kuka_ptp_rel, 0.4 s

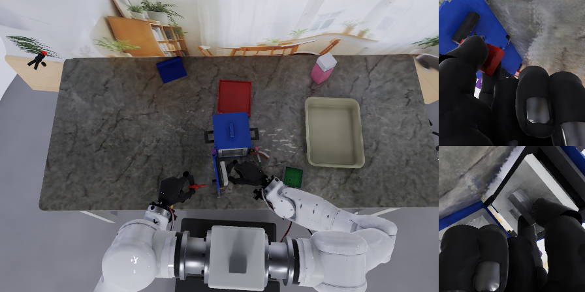R joints -71 -48 12 -87 -21 -17 -39, 304 19 76, -19 96 -18, -98 -19 1, 8, tips -1 -135 206, 3 -143 192, -25 -123 111, 3 -113 108, 6 -116 93. L joints 141 -64 -86 -116 51 -10 20, 248 142 102, 20 -92 -35, 98 21 1, 7, tips 26 146 191, 31 156 179, -4 137 98, 19 125 96, 23 129 78. Camera -14 32 1277, 34 2 -94, 4 -100 0

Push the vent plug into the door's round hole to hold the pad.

R: PTP_REL {A1 -0.26, A2 -0.47, A3 -0.01, A4 -0.76, A5 0.18, A6 1.46, A7 0.28}
R: GRIP(0.0)
L: PTP_REL {A1 -8.20, A2 -1.30, A3 2.84, A4 5.50, A5 0.05, A6 0.28, A7 -2.25}
L: GRIP(0.0)
